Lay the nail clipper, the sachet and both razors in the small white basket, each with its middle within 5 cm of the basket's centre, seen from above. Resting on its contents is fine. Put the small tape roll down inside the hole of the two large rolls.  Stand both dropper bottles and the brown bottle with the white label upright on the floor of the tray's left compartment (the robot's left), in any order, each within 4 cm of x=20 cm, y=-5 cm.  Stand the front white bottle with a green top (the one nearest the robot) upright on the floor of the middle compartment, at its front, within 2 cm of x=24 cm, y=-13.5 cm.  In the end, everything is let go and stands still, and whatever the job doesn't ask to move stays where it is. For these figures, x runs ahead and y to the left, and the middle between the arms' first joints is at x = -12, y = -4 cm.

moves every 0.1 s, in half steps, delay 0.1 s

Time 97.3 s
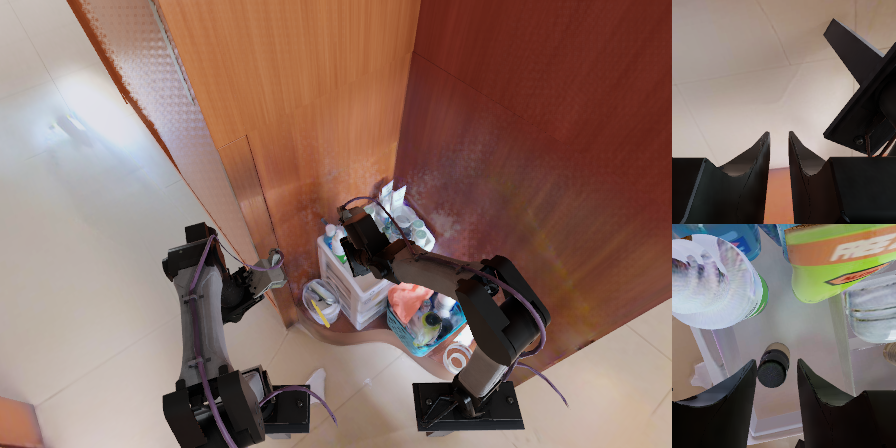C556 R508716367474577558591498543031 L441694321523597509547498412013

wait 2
R500480502502500504500
R500462502507500507500
R511436507511504511500
R520410512516508512500
R543410521513516510500
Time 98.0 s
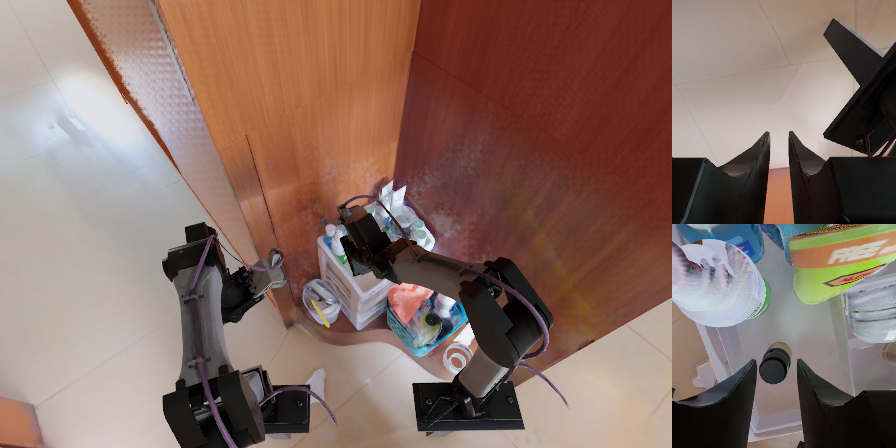C556 R508713367472576559590499543030 L441694321523597509547498412013

R563424536509524507500
R562440541507524505500
R561440549507526505504
R563434555507528505500
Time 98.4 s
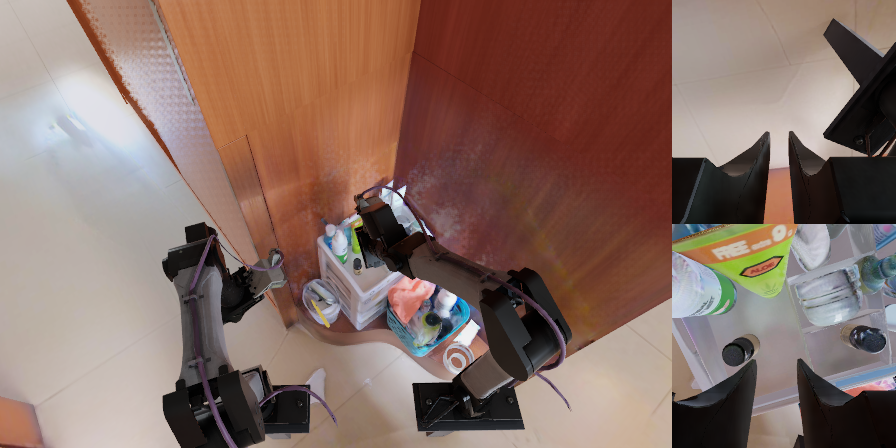C556 R518708370478576561594500535031 L441694321523597509547498412013

R568432558509530505500
R544440545511522505500
R537460538511520505500
R536474534509518505500
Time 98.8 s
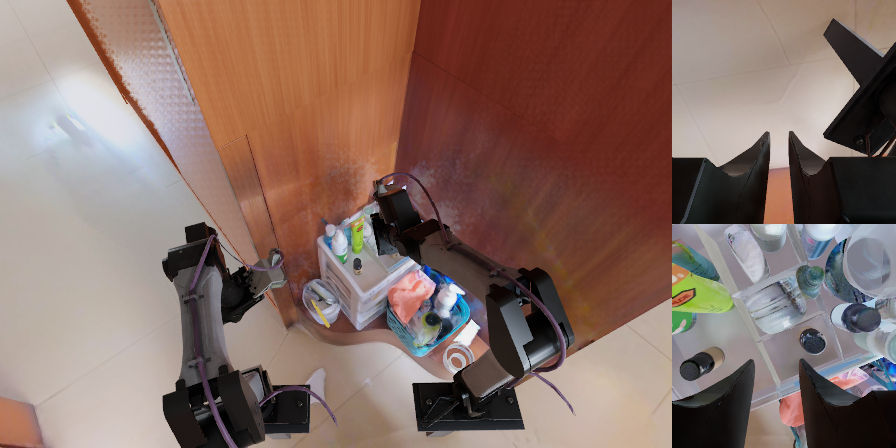C556 R527704375485576563597499524033 L441694321523597509547498412013

R541480535509520505500
R534484530509518505500
R523496519508514503500
R518506512506512503500
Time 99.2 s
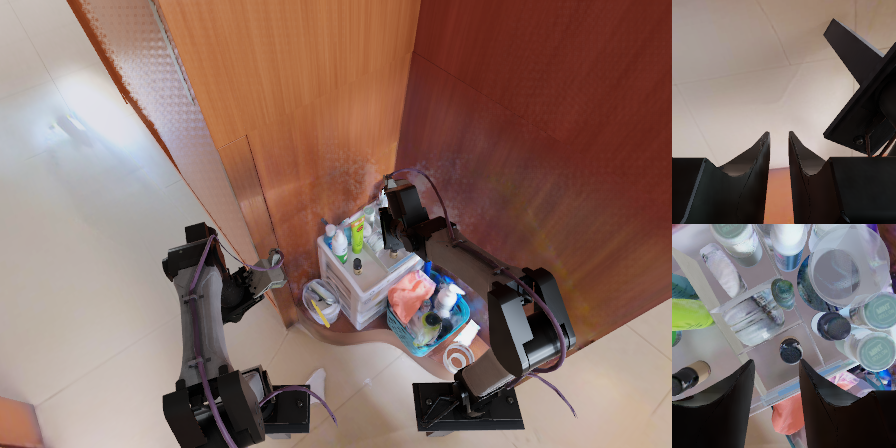C556 R531703379487574566598500519033 L441694321523597509547498412013

R517518504502510502500
R518520502500510500500
R518518502502510500500
R518520502502510502500
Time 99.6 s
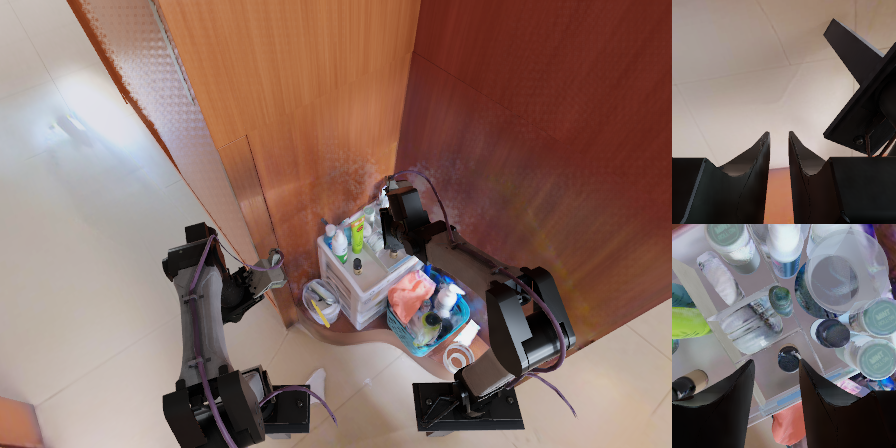C556 R531705380487572568598501518033 L441694321523597509547498412013

R518518502500510500500
R516510502500510500500
R514504502500510500500
R514502502500510500500
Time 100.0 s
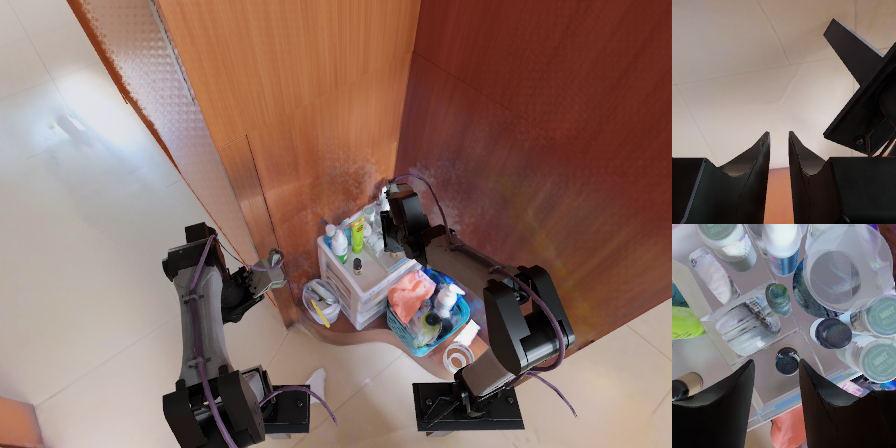C556 R532707380487572569598501517033 L441694321523597509547498412013

R514502502500508500500
R514500502500508500500
R514502502500508500500
R514500502500508500500
R514502502500508500500
R514500502500508500500
R514502502500508500500
R514500502500508500500
R514500502500508500500
R514500502500508500500
R514500502500508500500
R514500502500508500500
R510502503500508500500
R508500501
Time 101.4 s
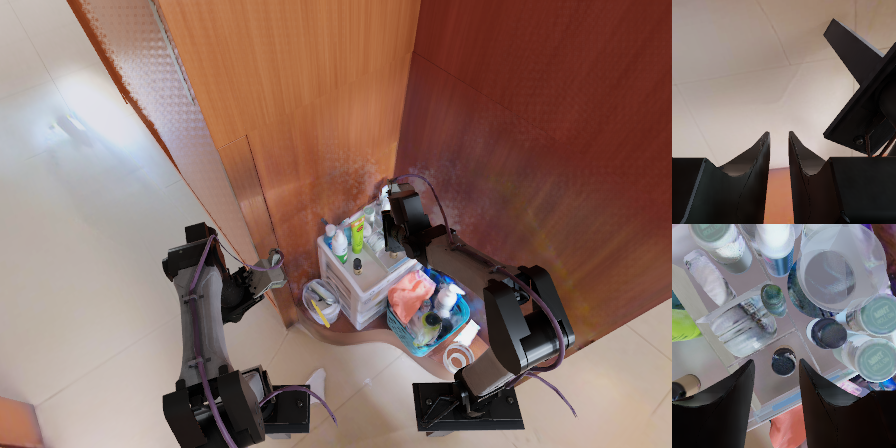C556 R533707380489572569599501515033 L441694321523597509547498412013

R504500499
hold
hold
R504514499496502499500
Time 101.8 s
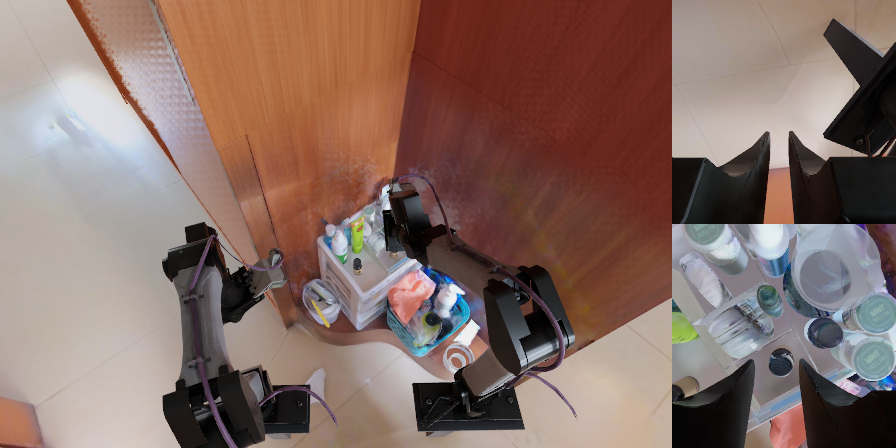C556 R533707380490571569599501514033 L441694321523597509547498412013

R504524498494500499500
R504530498492500497500
R502528498494500497500
R498522500
R500520500496500499500
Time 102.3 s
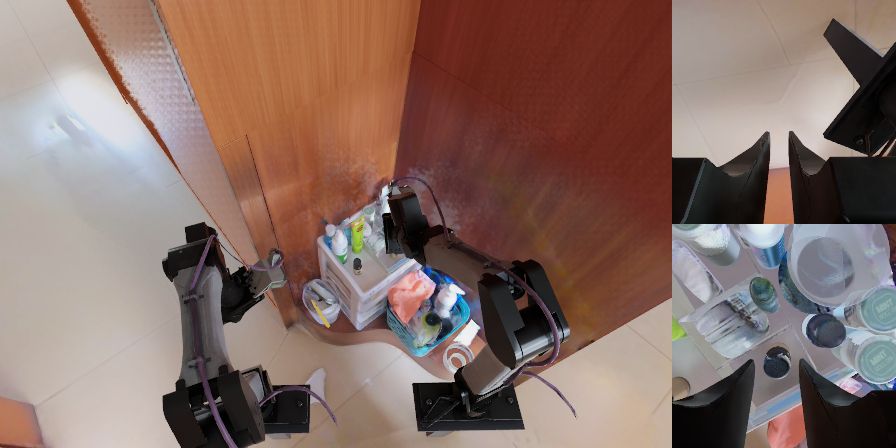C556 R534712380491574566599500513033 L441694321523597509547498412013

R500520500
R500520500496500499500
R500514500
R498508500
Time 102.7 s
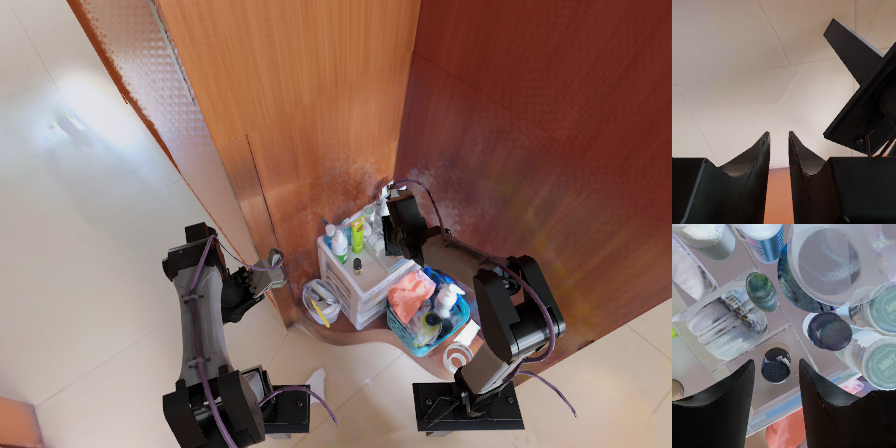C556 R534715380492576565599499513033 L441694321523597509547498412013

R498504500
hold
hold
R498502502498500500466
R498502502498500500466
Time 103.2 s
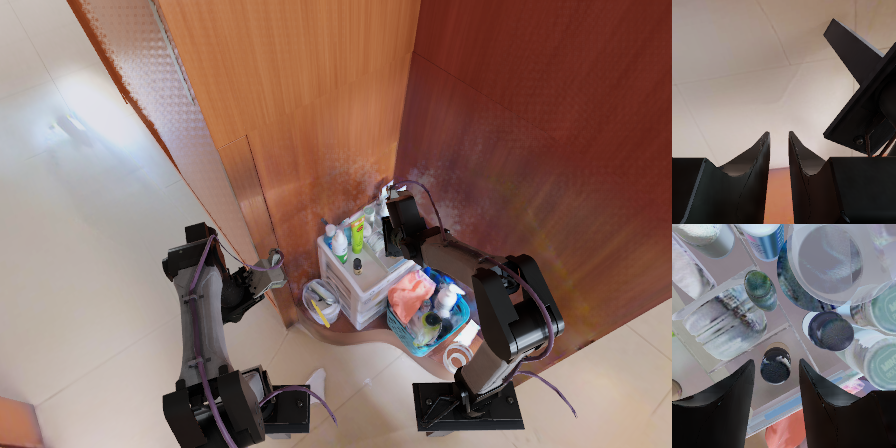C556 R534715380492576564599499513026 L441694321523597509547498412013

R498500502500500500482
R498500502500500500482
R498500502500500500482
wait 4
R498486500502500502490
R500470498504498501490
R501442490511498505490
R502414484515498506490
R489394475519502508490
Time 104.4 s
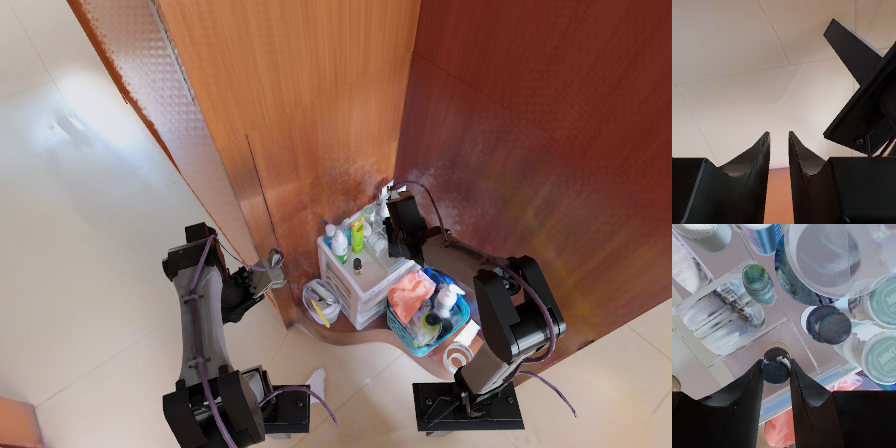C556 R535714378492576564599499513019 L441694321523597509547498412013

R476392467517506508490
R453418462511514507490
R435432464509520507490
R437438478509524507490
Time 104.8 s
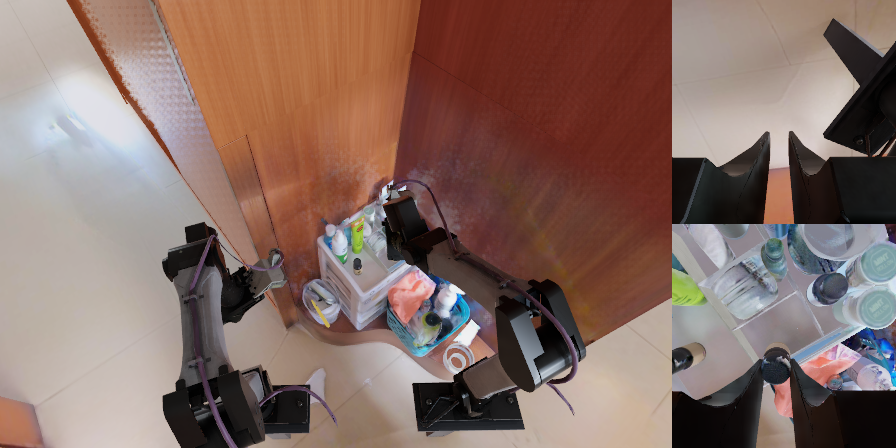C556 R531705370494576565599499511019 L441694321523597509547498412013

R443458483509528507490
R450482486507528505490
R465494490505522505490
R480506501507516505490
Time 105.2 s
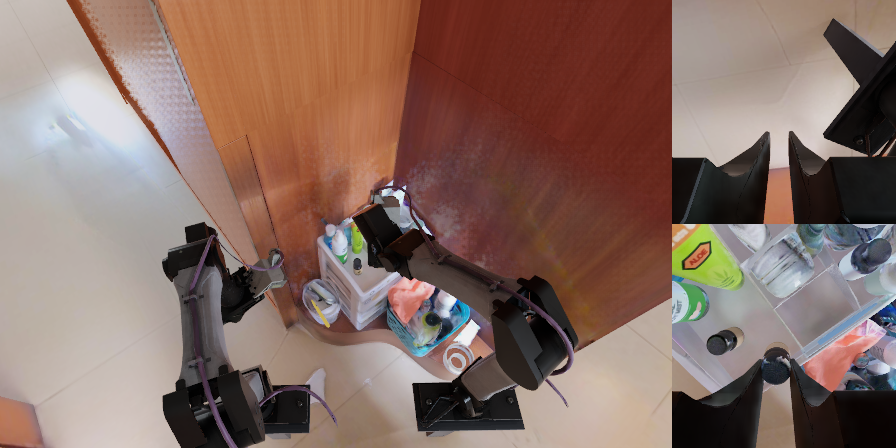C556 R522703364500577564600498502019 L441694321523597509547498412013

R489506509509512505490
R493516507506506503490
R498528496
R501524492
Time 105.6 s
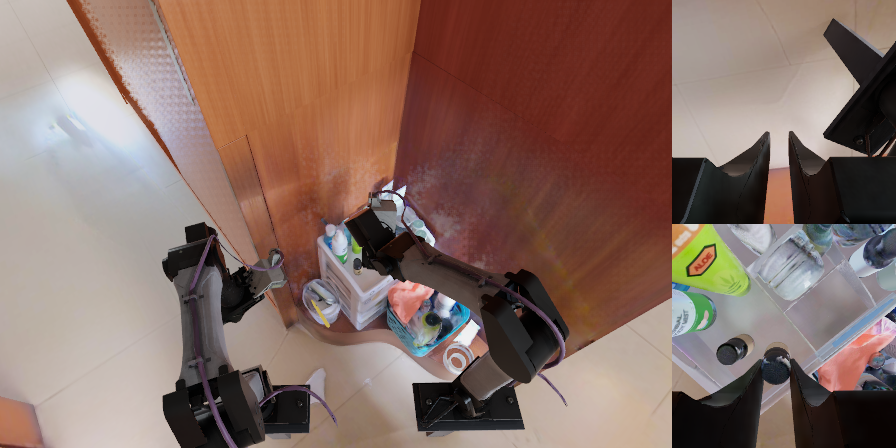C556 R520706366502575566600501496019 L441694321523597509547498412013

R501518492
R499514496
R499516496
R501518494
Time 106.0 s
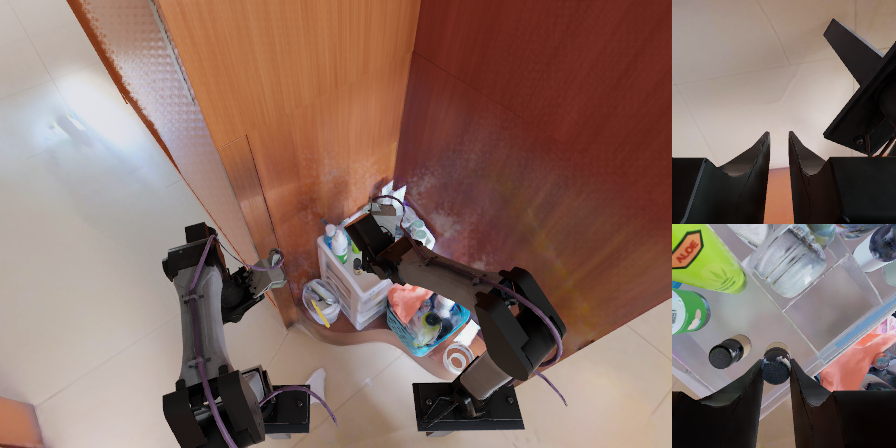C556 R520710365503575566600501495019 L441694321523597509547498412013

R501518494
R501516494500500498490
R501510494
R499504496
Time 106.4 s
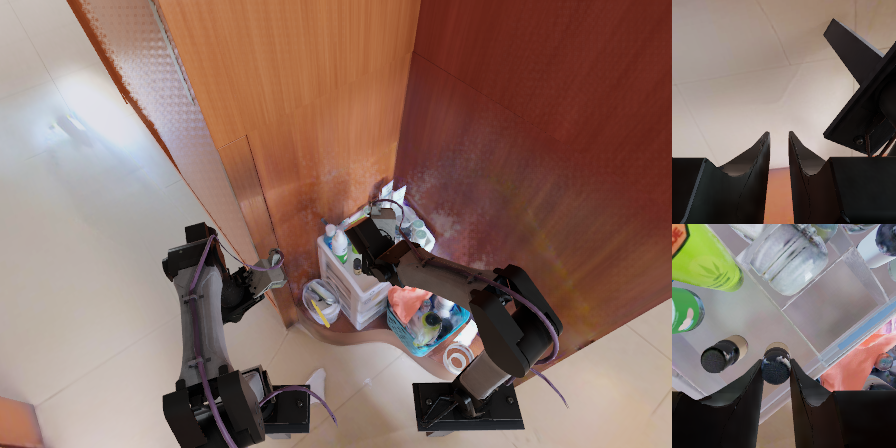C556 R520713365503576565600500495019 L441694321523597509547498412013

hold
R499498496
R499496496
R498496496
R499496496
R499496496
R498496496
R500496498
R499496496
R498496496
R499496496
R499496496
R499496496
R500496498
R500496498
R500496498
R498496498
R498496498
R498496498
R500496498
R500496498
R500496498
R500496498
R500496498
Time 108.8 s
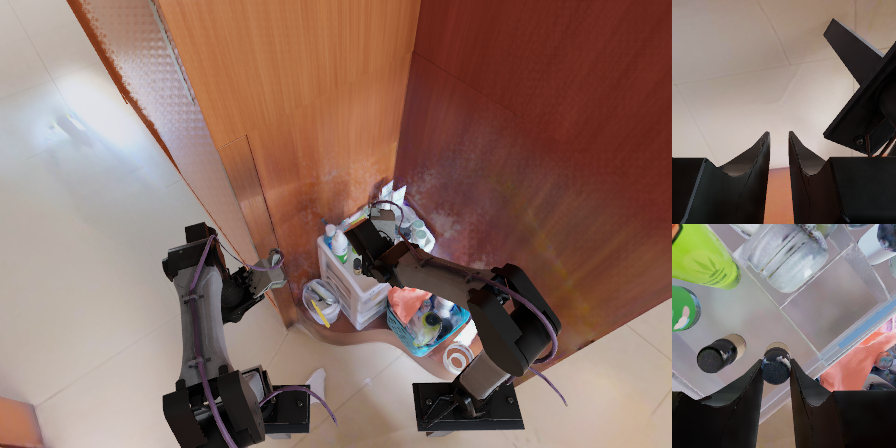C556 R520714365504576565600500495019 L441694321523597509547498412013

R498504498502500498490
R498512500500500498490
R500512500
R502510498
R502502498500500498514
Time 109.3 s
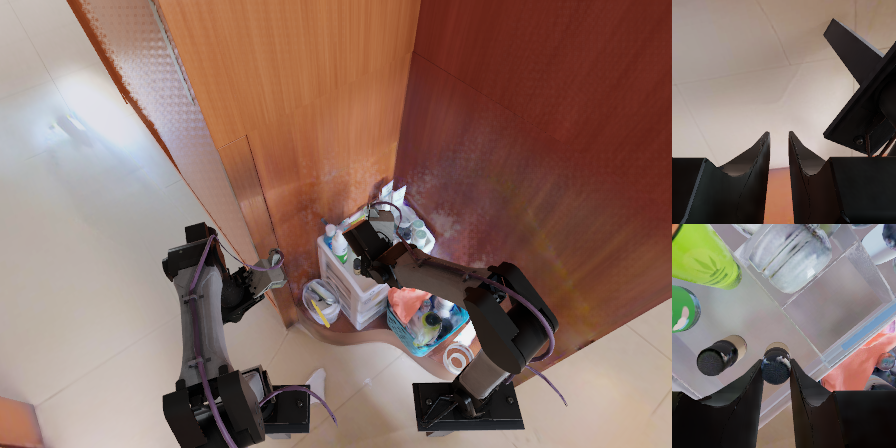C556 R520715365504576565600499495019 L441694321523597509547498412013

R502500500500500498512
R500500500500500500509
hold
hold
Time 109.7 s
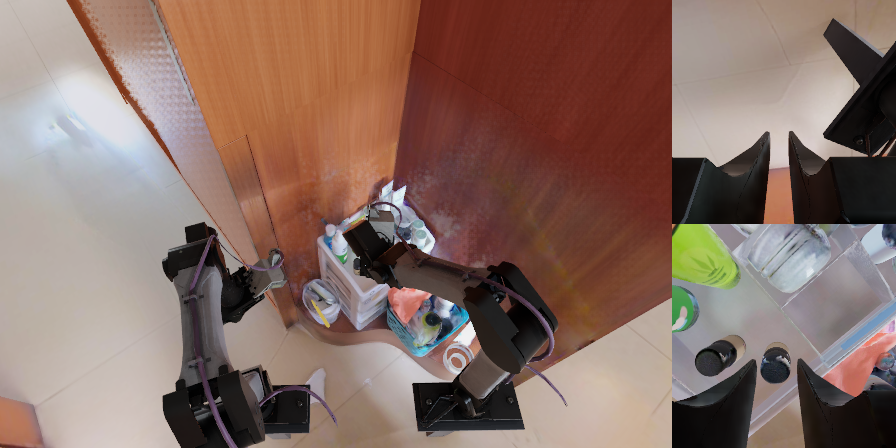C556 R520715365504576565600499495030 L441694321523597509547498412013

hold
R500482498504500501500
R500464498509500505500
R504440499513504510500
R508416501518506514500
R517424504516518512500
R525440507511528507500
R530458514509540505500
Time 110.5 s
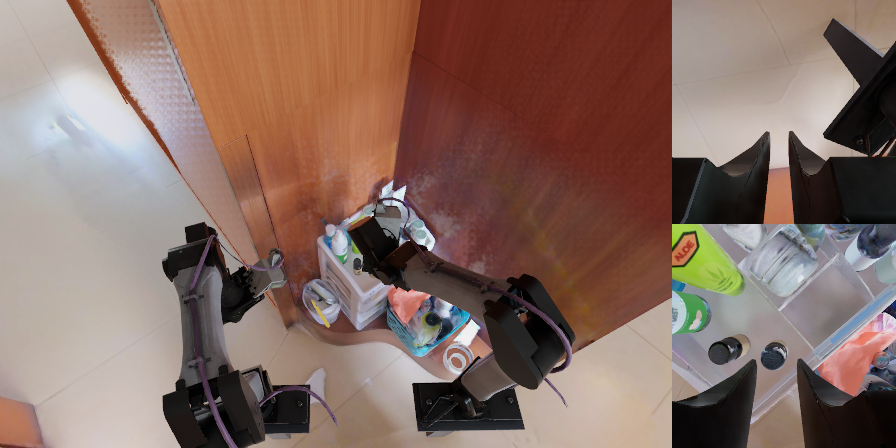C556 R522707364505573568600502491030 L441694321523597509547498412013

R528454527511548505500
R526458533513552504494
R528468533513554504494
R530470530513556504494
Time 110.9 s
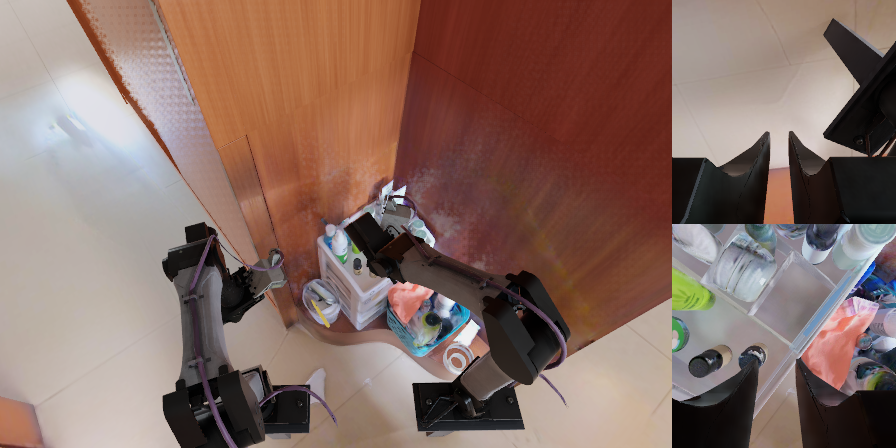C556 R527705364521573565595499470026 L441694321523597509547498412013

R532468532513556504500
R533466536515558504500
R535468536515556504500
R533472536515556504500
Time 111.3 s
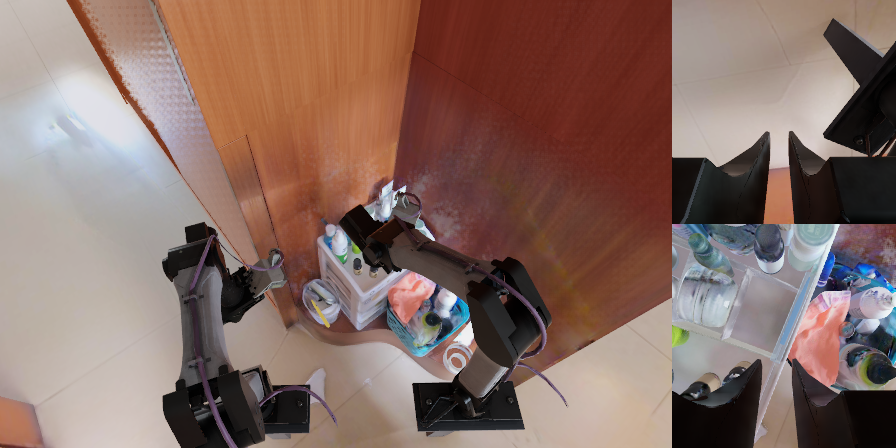C556 R533704365540572556584496446022 L441694321523597509547498412013

R533474534515556504500
R526492531517548506495
R518506530521538507495
R515510522517528506500
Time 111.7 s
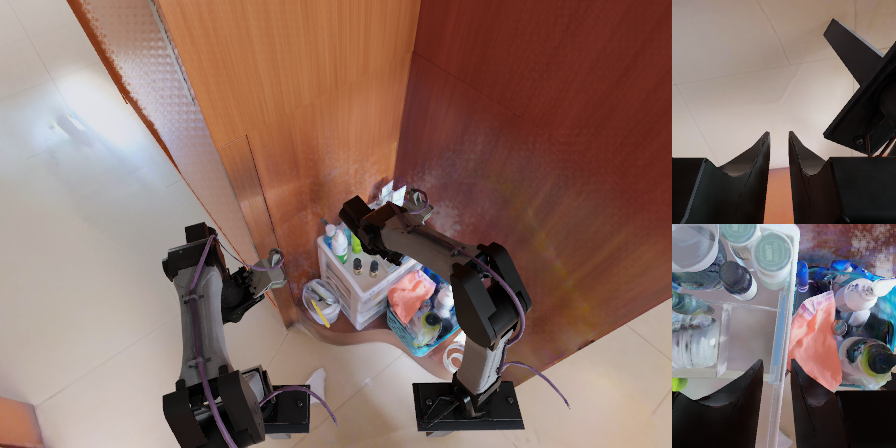C556 R537704368553571547568497427019 L441694321523597509547498412013

R512510515512518502500
R511510511508512501500
R511512507508508501500
R514518502504506499500
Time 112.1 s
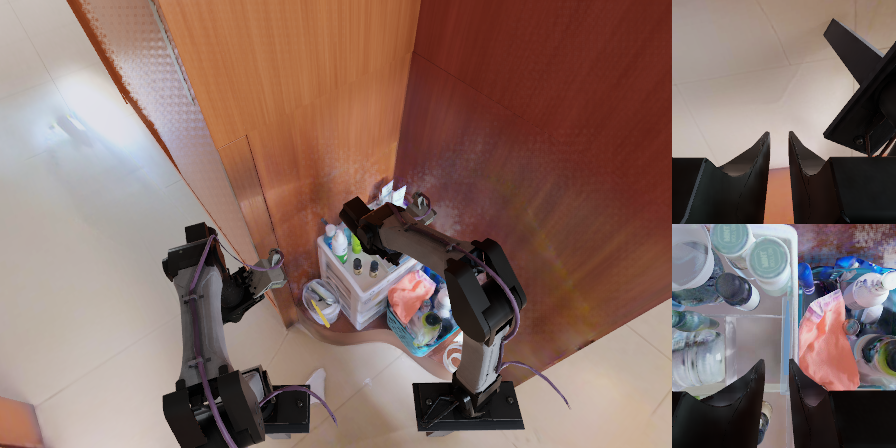C556 R538707370555570546562503421018 L441694321523597509547498412013

R516520500
R514516500
R514516500502504498500
R514512500
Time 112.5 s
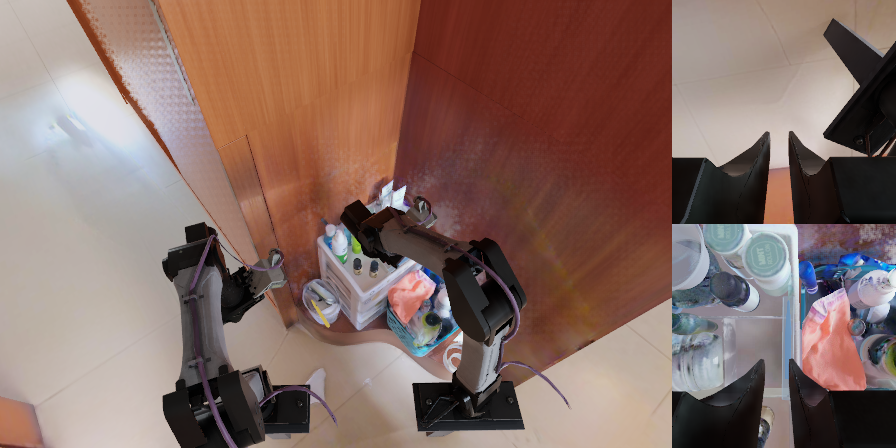C556 R538709370555570546561505421018 L441694321523597509547498412013

R514506500
R512502500
R512502500
R512502500
R512502500
R512502500
R512502500
R510502501
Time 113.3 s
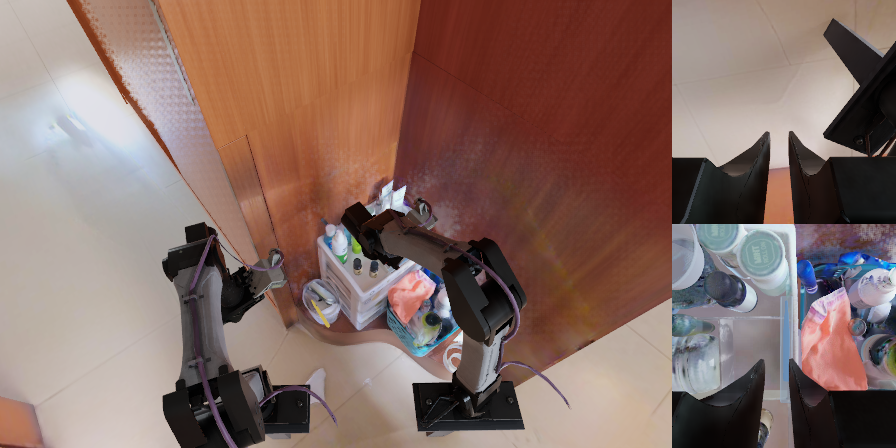C556 R539710369555570546560506420018 L441694321523597509547498412013

R508500501
R504500501
hold
hold
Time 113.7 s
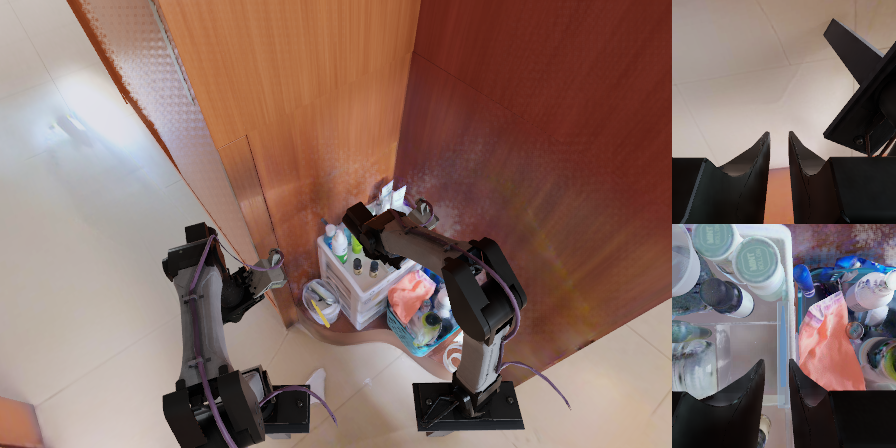C556 R540710370556569546559505420018 L441694321523597509547498412013

hold
R500508500498500498500
R502514502
R502518502496500497500
R502518502
R500518500496500497500
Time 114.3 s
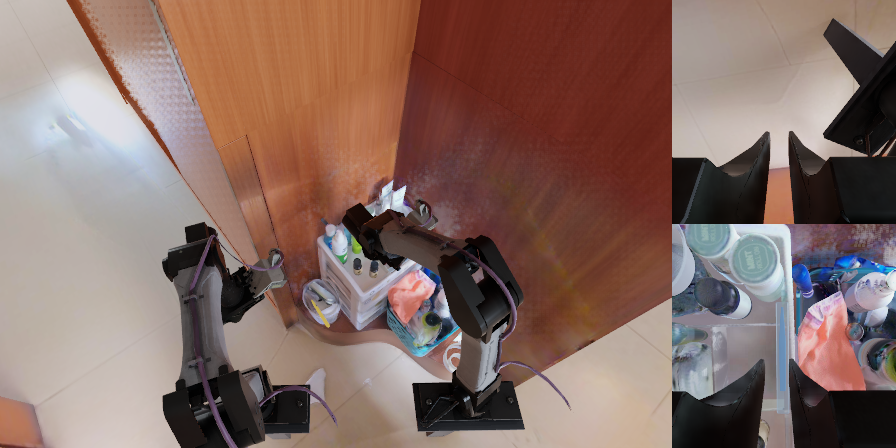C556 R540713370557569545559503419018 L441694321523597509547498412013

R500516500
R500514500496500499500
R500508500
hold
